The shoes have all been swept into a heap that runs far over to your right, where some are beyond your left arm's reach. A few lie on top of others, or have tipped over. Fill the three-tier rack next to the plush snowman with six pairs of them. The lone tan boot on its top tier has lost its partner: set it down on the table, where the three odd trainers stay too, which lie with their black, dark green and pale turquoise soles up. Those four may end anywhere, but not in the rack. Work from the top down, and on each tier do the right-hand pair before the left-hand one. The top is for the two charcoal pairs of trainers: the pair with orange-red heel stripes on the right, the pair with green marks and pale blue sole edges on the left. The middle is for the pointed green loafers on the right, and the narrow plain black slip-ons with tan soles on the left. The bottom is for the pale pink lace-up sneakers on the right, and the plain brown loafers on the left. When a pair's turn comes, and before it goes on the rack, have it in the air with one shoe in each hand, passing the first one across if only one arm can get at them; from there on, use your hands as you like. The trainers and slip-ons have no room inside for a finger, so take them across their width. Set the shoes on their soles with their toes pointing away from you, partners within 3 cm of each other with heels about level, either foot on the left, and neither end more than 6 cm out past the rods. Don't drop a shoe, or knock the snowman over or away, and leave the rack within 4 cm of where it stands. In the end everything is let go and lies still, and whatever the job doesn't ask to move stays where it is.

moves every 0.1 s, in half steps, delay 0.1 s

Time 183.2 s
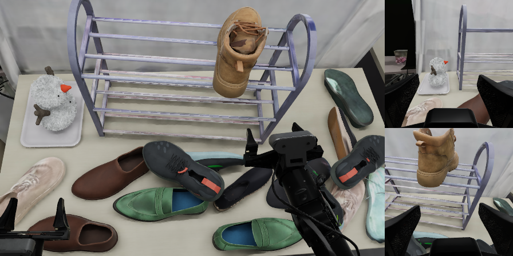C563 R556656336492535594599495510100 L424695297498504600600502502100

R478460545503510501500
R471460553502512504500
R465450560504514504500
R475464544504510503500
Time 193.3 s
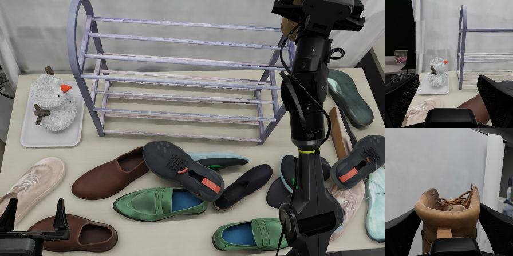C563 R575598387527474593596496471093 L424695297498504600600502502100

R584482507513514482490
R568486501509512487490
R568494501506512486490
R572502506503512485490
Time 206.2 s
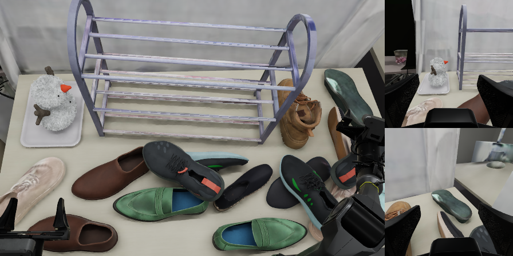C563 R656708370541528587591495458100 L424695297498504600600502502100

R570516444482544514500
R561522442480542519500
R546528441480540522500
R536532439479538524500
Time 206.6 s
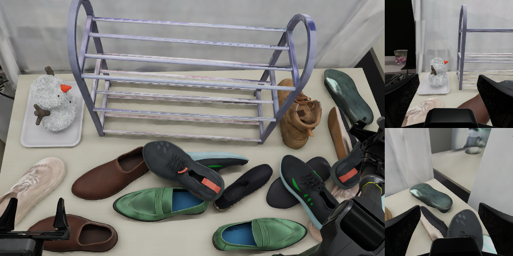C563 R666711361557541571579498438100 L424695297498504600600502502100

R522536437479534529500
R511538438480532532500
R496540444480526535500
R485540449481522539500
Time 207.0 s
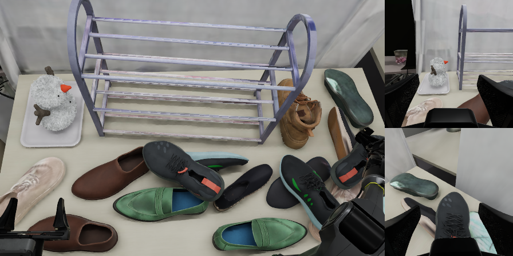C563 R669717351561557555566502425100 L424695297498504600600502502100

R486528467487514527500
R477522473490510525500
R475518477492508524500
R474518480492506524500
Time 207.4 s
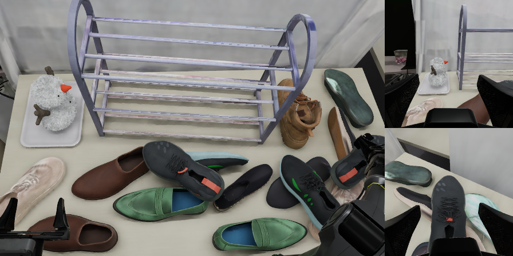C563 R665722345555570546559507419100 L424695297498504600600502502100

R478514484492504520500
R481510489493502517500
R482506491496502513500
R480506492496500513500
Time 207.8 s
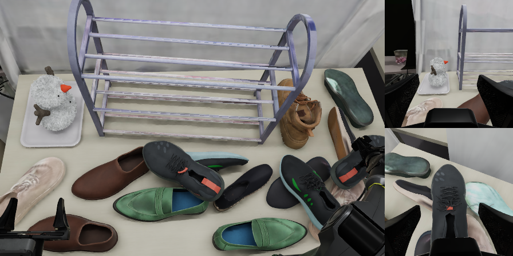C563 R662724343549576543556511418100 L424695297498504600600502502100

R480506492496500513500
R480506492496500513500
R481506494496500513500
R487502496497500508500
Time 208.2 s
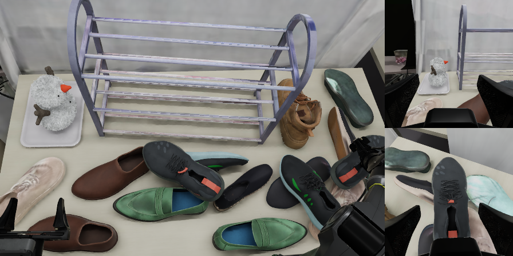C563 R659725342544580542554514417100 L424695297498504600600502502100

R492502497
R496500500
R497502499
R496502500
R496502500
hold
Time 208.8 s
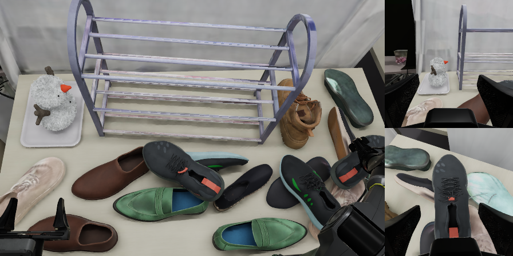C563 R658725341543580541554514417100 L424695297498504600600502502100

hold
hold
hold
hold
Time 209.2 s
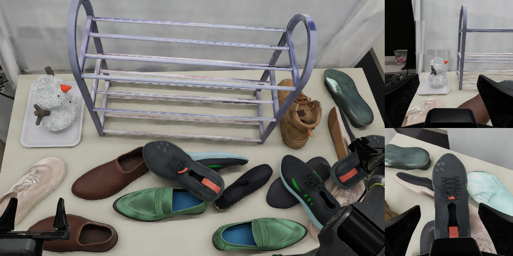C563 R658725341543581541554514417100 L424695297498504600600502502100

R497516499498498501500
R496532496496498500500
R496548497
R496564497496498500500
R499570503
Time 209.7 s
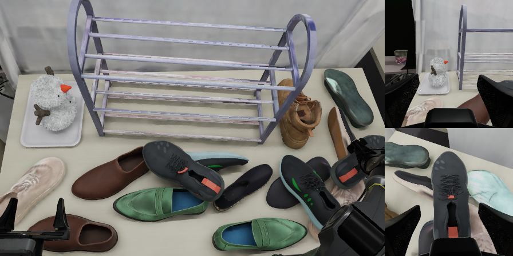C563 R658729341542581540554513417100 L424695297498504600600502502100

R504568507
R505560511
R505554511
R501538506
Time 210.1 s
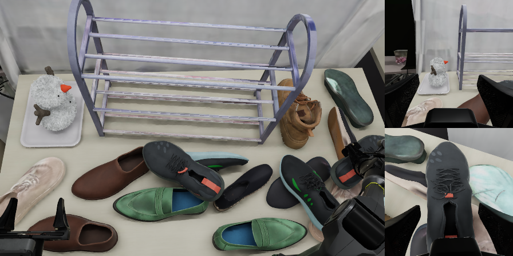C563 R659738342542581540554513417100 L424695297498504600600502502100

R498524501
R497516499497500499460
R496512497497500499460
R495512498498500501460
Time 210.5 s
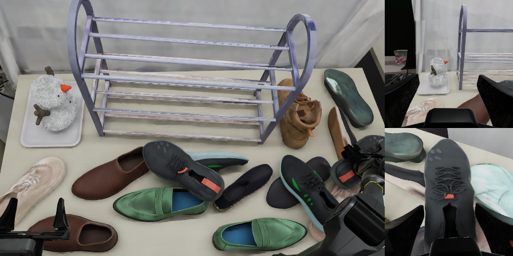C563 R659739343543581540554512417087 L424695297498504600600502502100

R496514497498498501460
R496512497498498501460
R496496497
R497480499
R496456497
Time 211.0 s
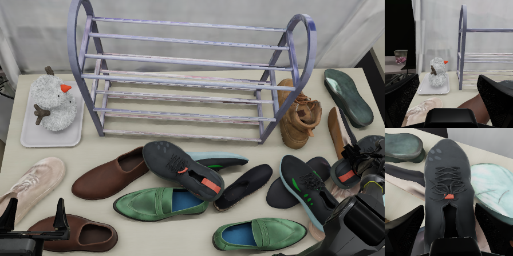C563 R659739343543581540554512417087 L424695297498504600600502502100

R495436498
R498440501
R504430507504500496490
R511422512509500491490
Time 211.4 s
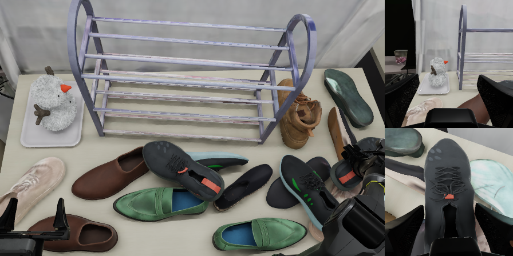C563 R657736340539585536554510417087 L424695297498504600600502502100

R512418514509500491490
R512426514509500491490
R511432512510500493490
R510438511508500494490
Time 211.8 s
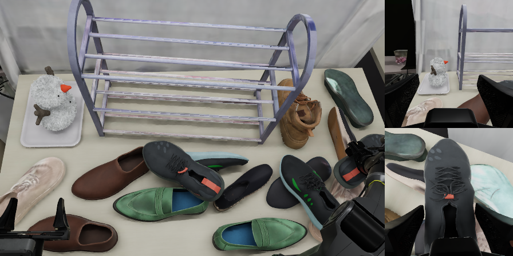C563 R657730341539585536555510417087 L424695297498504600600502502100

R509438509508500494490
R508438512510502493490
R508438512510502493490
R508438512510502493490
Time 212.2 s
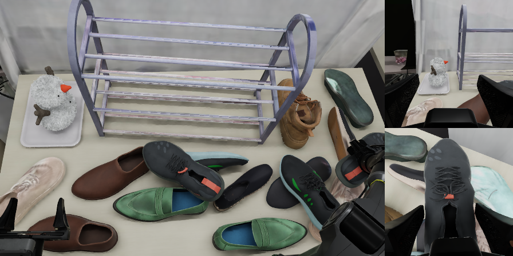C563 R657728341539585536555510417087 L424695297498504600600502502100

R510442511510502493490
R510448511510502493490
R510454511510502493490
R508456512510502493490
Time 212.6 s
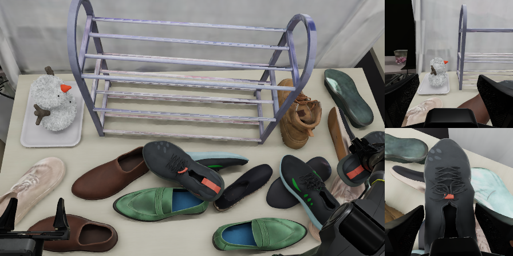C563 R657726341539585536555510417087 L424695297498504600600502502100

R508456512510502493490
R508456512510502493490
R509462509508502494490
R505476506506500495490
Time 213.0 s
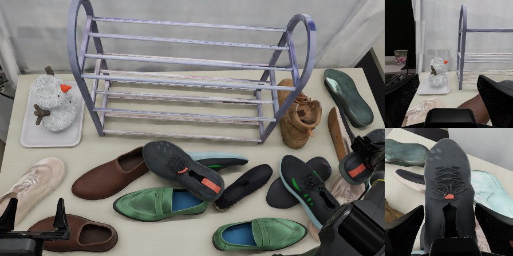C563 R658721342541583538555511417087 L424695297498504600600502502100

R502492504
hold
hold
hold
R493484513503498496490 L506486504497504495481
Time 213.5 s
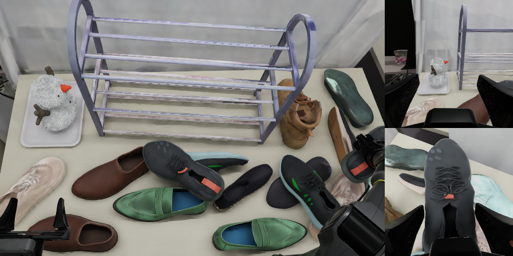C563 R658720342542582539555511417087 L424695297498504600600502502100

R482468522506494495490 L513474504494508488481
R467438537512490492490 L525452510491514478491
R457416549516486487490 L534436514486518469500
R445396555521484485490 L541424519483520462500
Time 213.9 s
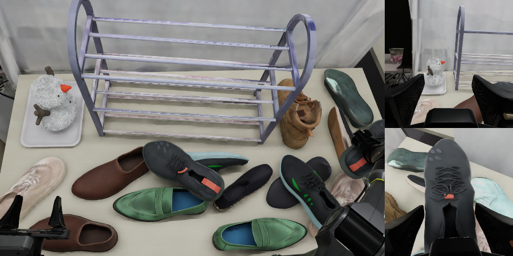C563 R654713348543578545560513421087 L427689298504508600600495496082

R435388553522482486490 L546420524479520459500
R429386550522480486490 L551420530477520458500
R426384544523480488490 L553422534474520457500
R420386536524480490490 L559424537472518458500
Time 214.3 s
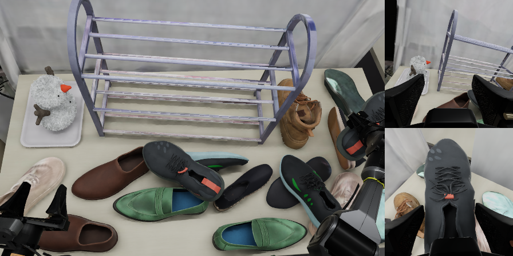C563 R643694357544567560569517430087 L434675302518517597595473487082

R417388531524480490490 L565426539469516457500
R413388524524480490490 L571428543468512458500
R412388520524480490490 L573430546468508460500
R408388513525480492490 L574430545469504462500
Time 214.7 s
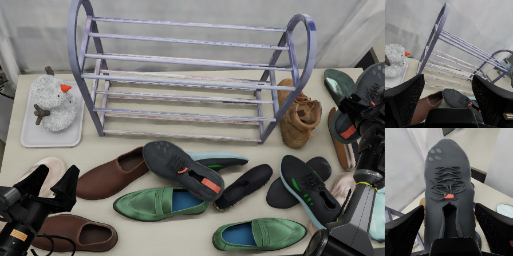C563 R629676362539556573578522441087 L446663309533528590584448485082

R405390508526480494490 L576430544469502462500
R415404500523482497490 L575444538472502467500
R426420495520484499490 L573458533475500472500
R434430493517486498490 L570466532475500477500
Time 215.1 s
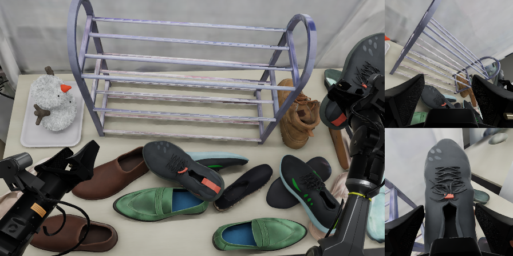C563 R614659364532544584585526454087 L459652315541534585572431494082

R457454495511490499490 L545478522483498484500
R457456495511490499490 L551482521483498484500
R449454492512488501490 L563482522479498481500
R441448490513486500490 L576476526478498480500
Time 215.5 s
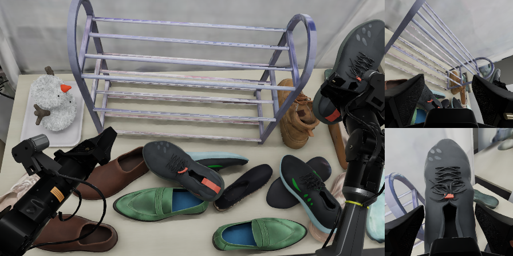C563 R606652363527539588588528461087 L468648319544539581564423502082

R428444487514482502490 L582480524477496480500
R425446484513480503490 L584484520477496480500
R436458488510484502490 L569494517478496484500
R433468487508482503490 L539494510488496490500
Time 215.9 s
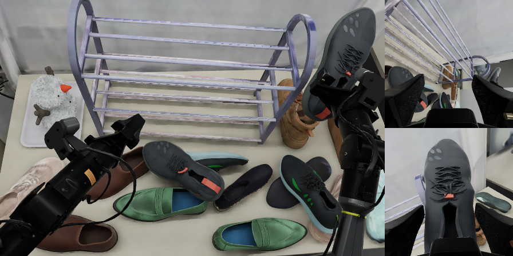C563 R594644360517533593591531472087 L482647323547545576555418514082

R426474486506480504490 L516496505496498496500
R430480486504480504490 L505496502
R425484484503478505490 L503496501
R422486483501476506490 L503496501
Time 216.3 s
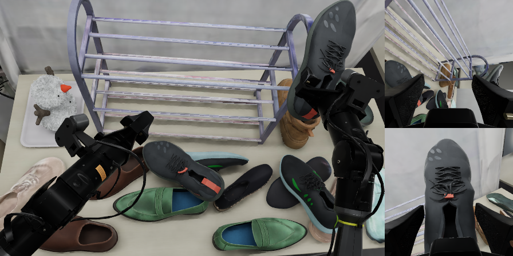C563 R582640358506530595593533483087 L484647324548546575553417517082

R427490485501478506490 L503496501
R424494483498476505490
R419494481498474505490
R426498482498476505490
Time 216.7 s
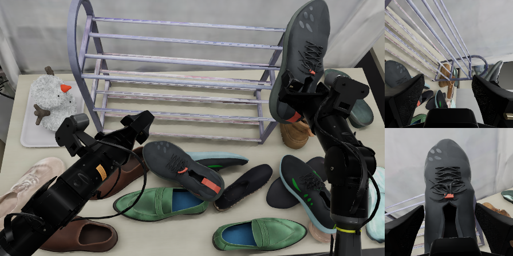C563 R568640355492531595593537496087 L484646324548546575553417516082

R423504481497476504490
R420510480496474504490
R415518478492472506490
R444520486491482505490
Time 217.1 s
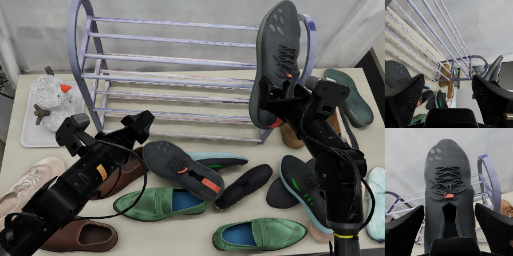C563 R554640351477532592591540509087 L484646324548546575554417516082

R443524484490480503490
R434528480488478504490
R423532476487474505490
R439526482490480503490
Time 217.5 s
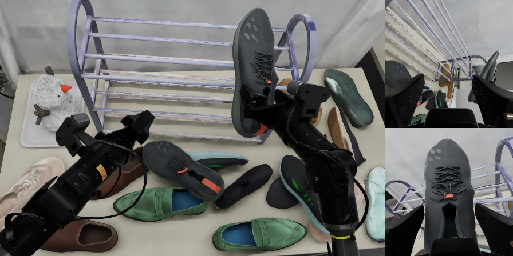C563 R544643347466536587589542517087 L484646324548546575554417516082

R440526479490480503490
R435530474487476502490
R426534468486472503490
R443528475487478502490
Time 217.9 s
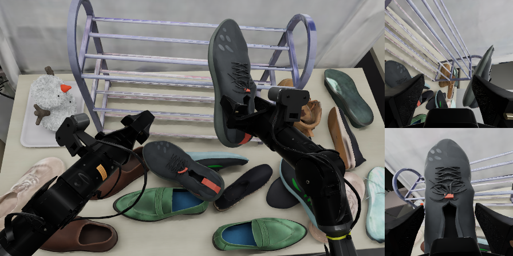C563 R533646342455539580585545526087 L484646324548546575554417516082

R442532473487478502490
R435536468487476500490
R426540464484474499490
R444534473487480500490
